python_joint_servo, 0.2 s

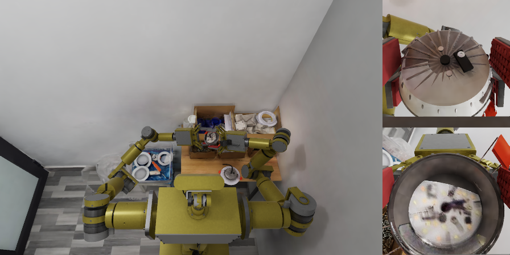R joints 154 -103 -75 -112 52 129 -76, 379 -64 335, 36 83 -43, 63 13 77, 79. L joints -123 -88 133 -88 -121 51 -49, 402 -84 321, -17 -94 30, 62 13 78, 73. Camera -183 30 1258, 56 -1 -83, 0 -100 0
right.servo_j([2.686, -1.791, -1.305, -1.959, 0.909, 2.255, -1.321])
right.gripper.move(0.079)
left.servo_j([-2.155, -1.534, 2.322, -1.540, -2.111, 0.884, -0.850])
left.gripper.move(0.073)

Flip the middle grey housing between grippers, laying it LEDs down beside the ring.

right.gripper.move(0.072)
left.gripper.move(0.068)
